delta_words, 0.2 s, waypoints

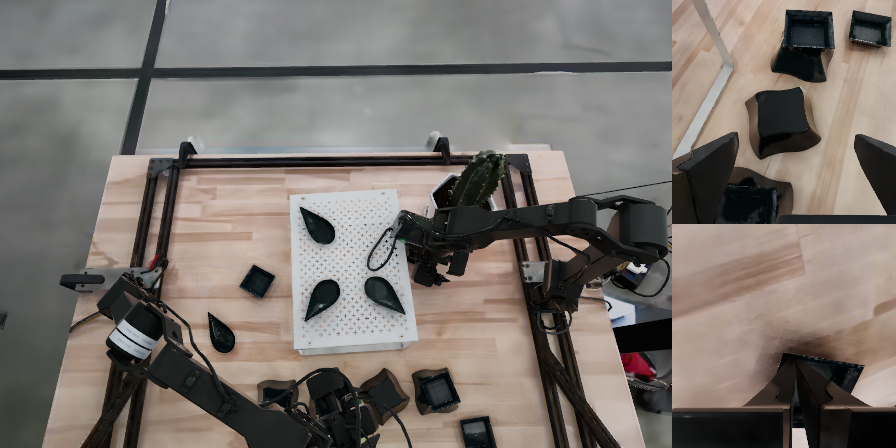R 185 891 292, -18 98 10, -95 -20 25, 0. L 58 811 -38, 60 77 23, 38 -2 -93, 74. Camera 914, 0 92 39, 100 0 0

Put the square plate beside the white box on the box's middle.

R right 5 down 1 near 14 tipnear 4 ccw 3 L right 0 open 1
